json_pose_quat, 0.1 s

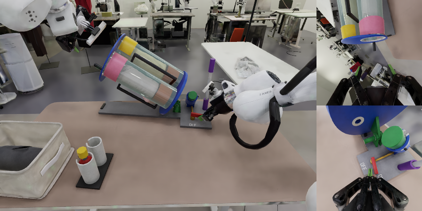R 558 -234 44, 34 55 -76, 85 -53 0, 0. L 590 247 396, 70 5 -71, -66 45 -61, 86. Camera -94 -39 568, 82 1 -57, 0 -100 -2
{"right": {"position": [0.558, -0.234, 0.044], "rotation": [0.168, -0.822, -0.454, -0.300], "gripper": 0.000}, "left": {"position": [0.590, 0.247, 0.396], "rotation": [0.335, -0.495, 0.782, -0.178], "gripper": 0.086}}

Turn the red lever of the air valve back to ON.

{"right": {"position": [0.563, -0.239, 0.044], "rotation": [0.166, -0.822, -0.454, -0.301]}}
